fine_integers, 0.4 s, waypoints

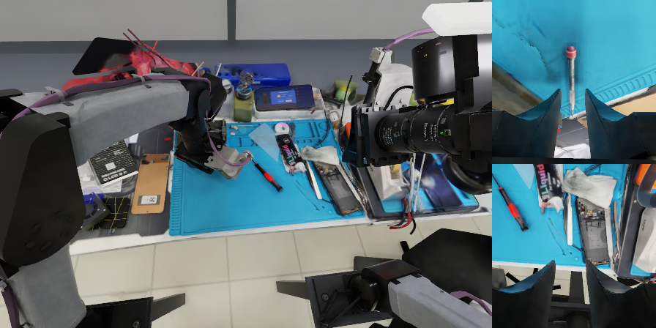R 245 -252 193, 55 4 -84, 7 -100 -1, 34. L 342 75 30, -9 -10 -99, -82 57 2, 27. Camera 56 4 543, 46 -11 -88, -11 -99 6
24479,-25238,19281,-29830,-984,-8925,3393,34206,7519,3027,14001,-26689,636,2670

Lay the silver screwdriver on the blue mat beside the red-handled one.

24452,-25263,19232,-29942,-1014,-8970,3522,34179,7387,1758,14138,-26582,687,2567
